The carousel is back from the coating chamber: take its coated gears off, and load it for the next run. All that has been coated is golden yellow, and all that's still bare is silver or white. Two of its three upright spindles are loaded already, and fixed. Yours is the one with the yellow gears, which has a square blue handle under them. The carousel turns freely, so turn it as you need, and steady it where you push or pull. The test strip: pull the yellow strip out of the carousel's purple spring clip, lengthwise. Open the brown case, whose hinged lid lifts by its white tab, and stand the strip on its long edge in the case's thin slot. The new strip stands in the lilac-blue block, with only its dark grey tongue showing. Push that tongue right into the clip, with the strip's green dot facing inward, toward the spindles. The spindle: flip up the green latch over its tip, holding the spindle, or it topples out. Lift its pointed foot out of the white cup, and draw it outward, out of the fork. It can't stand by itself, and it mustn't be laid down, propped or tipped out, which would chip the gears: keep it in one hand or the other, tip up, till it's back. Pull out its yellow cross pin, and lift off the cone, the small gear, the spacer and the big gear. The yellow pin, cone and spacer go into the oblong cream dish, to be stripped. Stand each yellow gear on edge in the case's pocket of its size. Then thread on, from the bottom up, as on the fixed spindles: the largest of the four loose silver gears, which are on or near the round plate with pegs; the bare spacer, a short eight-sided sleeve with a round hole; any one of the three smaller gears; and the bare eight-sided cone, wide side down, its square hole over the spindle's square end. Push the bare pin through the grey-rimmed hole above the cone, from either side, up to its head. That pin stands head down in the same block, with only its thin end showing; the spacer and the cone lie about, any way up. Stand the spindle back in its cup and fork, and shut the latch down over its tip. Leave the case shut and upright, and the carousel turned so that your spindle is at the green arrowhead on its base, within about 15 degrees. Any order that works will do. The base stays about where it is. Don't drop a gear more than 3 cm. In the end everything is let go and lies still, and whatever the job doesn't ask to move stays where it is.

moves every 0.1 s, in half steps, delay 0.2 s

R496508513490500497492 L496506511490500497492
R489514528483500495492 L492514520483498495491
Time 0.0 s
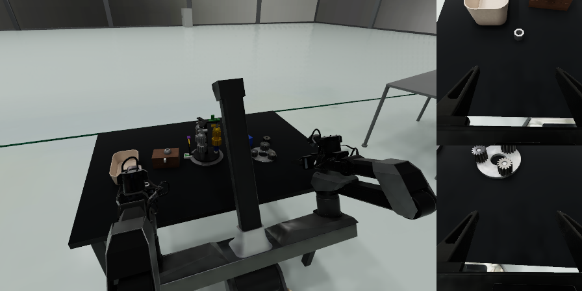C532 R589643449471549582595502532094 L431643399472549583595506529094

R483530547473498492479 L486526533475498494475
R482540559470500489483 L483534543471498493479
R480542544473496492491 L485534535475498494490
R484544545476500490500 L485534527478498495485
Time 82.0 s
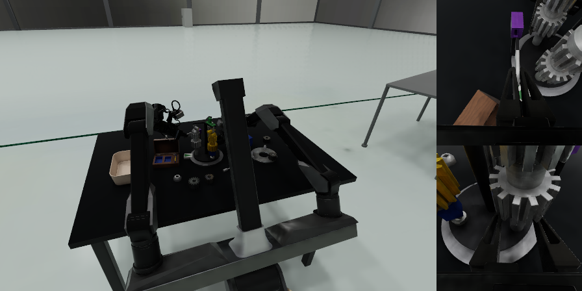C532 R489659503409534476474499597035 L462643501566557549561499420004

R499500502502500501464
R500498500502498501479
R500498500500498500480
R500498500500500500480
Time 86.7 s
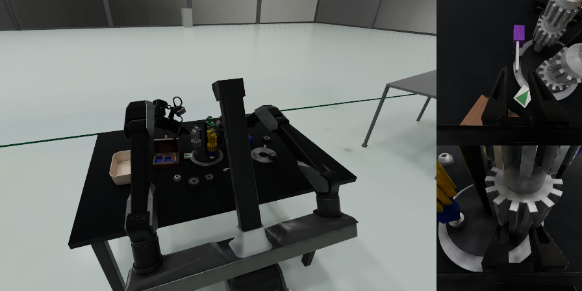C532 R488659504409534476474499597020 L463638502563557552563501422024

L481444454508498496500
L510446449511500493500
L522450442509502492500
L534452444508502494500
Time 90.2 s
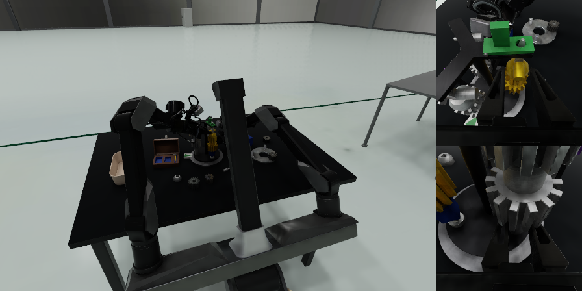C532 R488659504409534476474499597020 L491626480574542553557504418022

L499498502500500500487
L499496502502500501487
L499496502503500499487
L499496502
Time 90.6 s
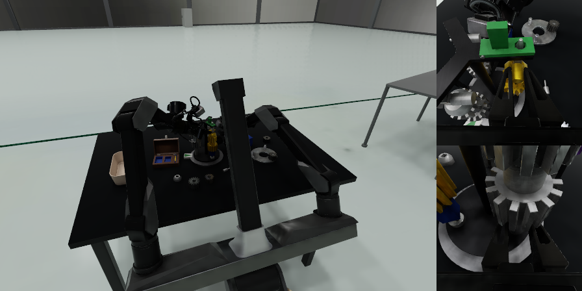C532 R488659504409534476474499597020 L491627481574542553557504418014

hold
L497496503
L497496501
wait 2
L485496493
L474496484
L465498479
L463496476
L447498475497496503490
L431498472494494506490
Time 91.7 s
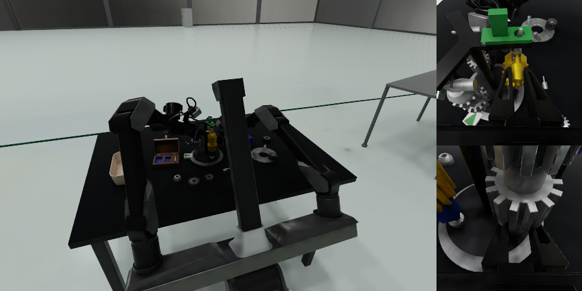C532 R488659504409534476474499597020 L487627478574542552556503417014

L439496479496494507490
R500500500500500500516 L438498489494490506490
R501500498498500499516 L430504495489486509490
R501502498496500499513 L420506501488484511490
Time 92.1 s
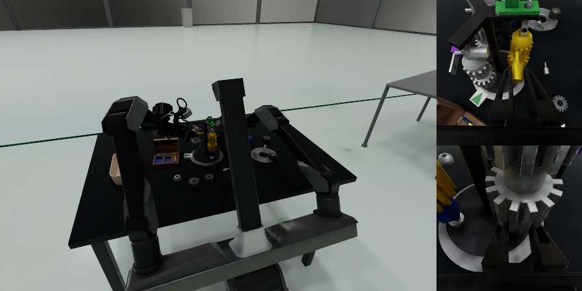C532 R487659504409534476474498596021 L476627474571546553559502419014

R506504502 L451496504496490507490
R506504502 L451502502494490506490
R505504504 L438508498489490507490
R505504504 L421512499488486511490
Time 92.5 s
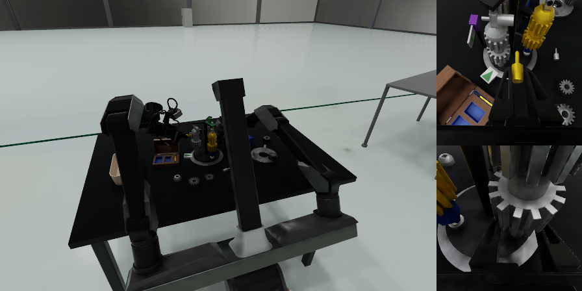C532 R487659503409533476473497596035 L464629473564554555566499425014

R506504502 L449506501493490508490
R506506502 L452506500492490506490
R506506502 L437508500489488509490
R506506502 L420512501488486511490
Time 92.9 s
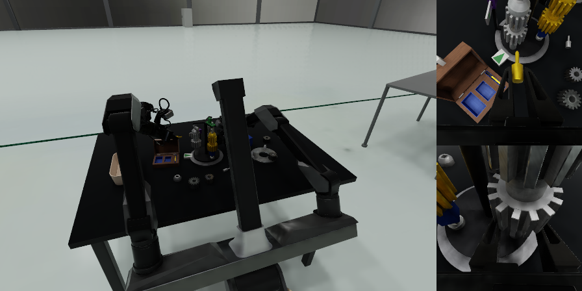C532 R487658503409533476473496596035 L453631473557561556571498430014

R506506502 L449506501494492506490
R525498506 L450510499492490506490
R547492510 L438510498487488509490
R560488514497502495500 L423512499486484510490
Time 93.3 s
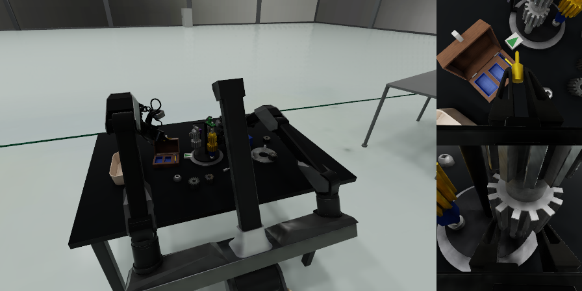C532 R487658503409533475473496596035 L441633472549567555576498435014

R541488515 L451508502492490506490
R544488499505502497482 L450512499491490508490
R561496485512500495482 L434512496488488511490
R577494482514502494490 L419514498486486512490
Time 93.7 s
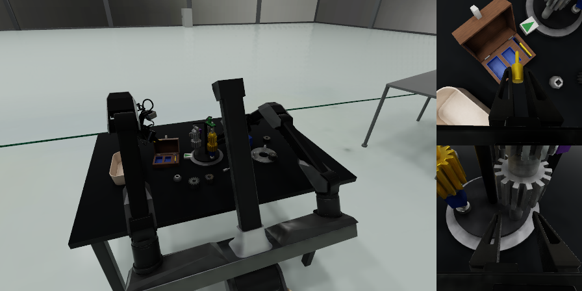C532 R494657505409534476472495596031 L431634472541574553581497441014

R554486494510504495500 L448510501491490508490
R552486487512502495482 L448512501490490505490
R565494478518500495482 L436514497487488509490
R578496472519502493495 L419516498486486510490
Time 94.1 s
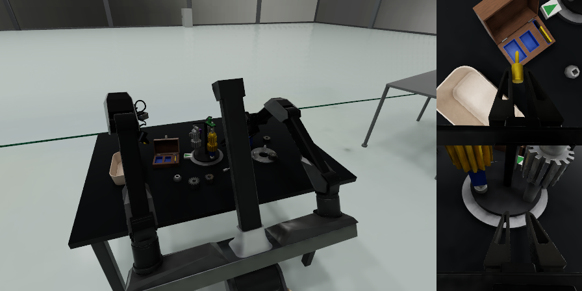C532 R505656501410538478471485595011 L419636472533580550585498448014

R553492485510504495500 L451512497492492506490
R539482481496498499500 L453522498492490506490
R542482473491494501500 L442532497489488507490
R544484474489496501500 L438532498489488509490
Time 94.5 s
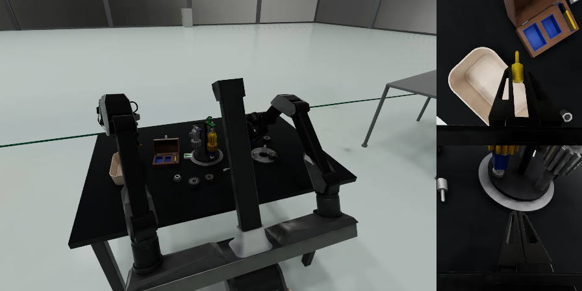C532 R515656496411542481469475592000 L408639471525585547589499454013

R526484477483496501500 L449550497490490505490
R510482482474494502500 L457562497491492503490
R503488490480496502500 L470548497493494502490
R489492476487500494500 L486550498496496501490
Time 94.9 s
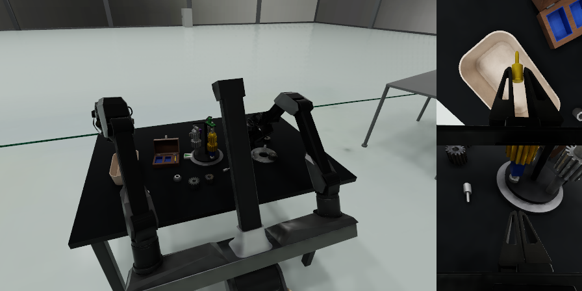C532 R520652490411538473464481592000 L398645471517589543592501460013

R477490451488498490500 L495556503
R475480444492496491500 L501552503
R474480448502500488500 L504552501
R468486446510504482500 L503550503
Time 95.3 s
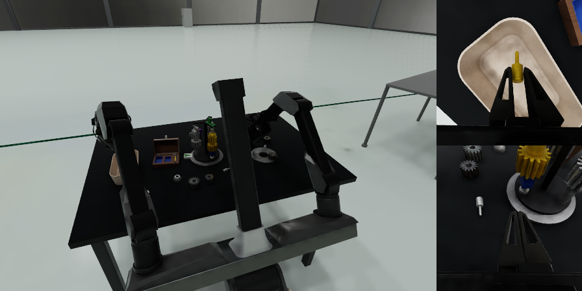C532 R516650484413538468461489592000 L394655471515590542593502463013

R465484437512504481500 L505552504
R483484461507502490500 L504534499
R483484461507502492500 L503516497496500499514
R474492456510506482500 L501504498498500499513
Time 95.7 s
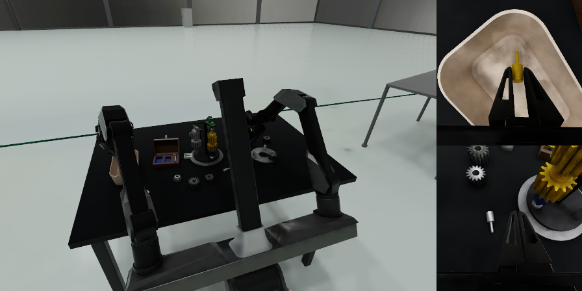C532 R509648474418549472461487591000 L395664472515590541593502463013

R464486434510502482500 L500500500498500499510
R480488462505502489500
R477478472500506492500
R467470477500514485500
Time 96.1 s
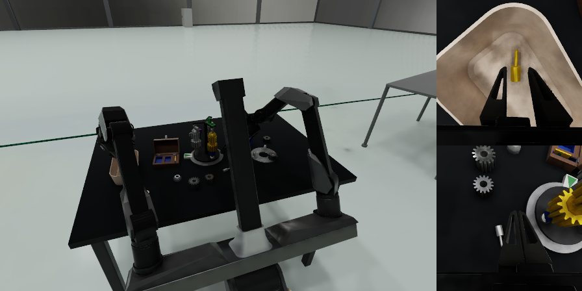C532 R503646464422559477461483590000 L395665472515590540593501463025

R458456468501512490500
R463444493495516494500
R468440509488520498500
R466438521487522500500
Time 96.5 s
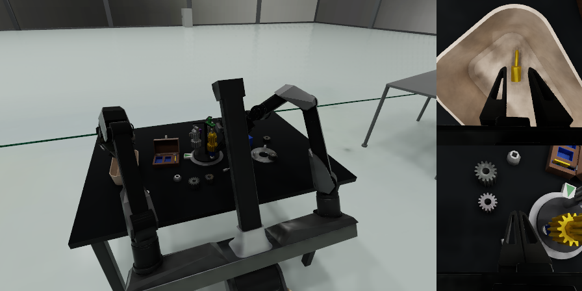C532 R496640459425565484467485593000 L395665472515590540593501463025

R465434525485528500500 L499466497502502501500
R461426532483532501500 L496434492
R469436545489534501500 L494410494
R478454556492536500500 L489402495505500504500
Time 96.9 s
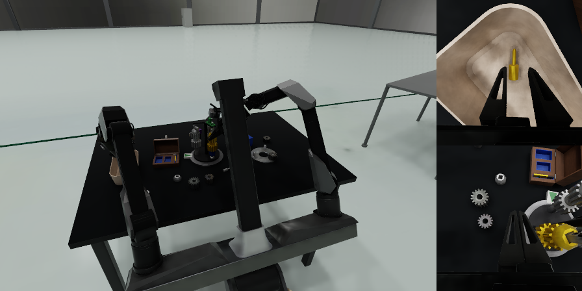C532 R489625463422563492485493599000 L395663471517591539593499462025

R486478560494536498500 L492438498
R488490565497536497500 L496474501
R480524544497524497500 L498494499
R470550522497510497500
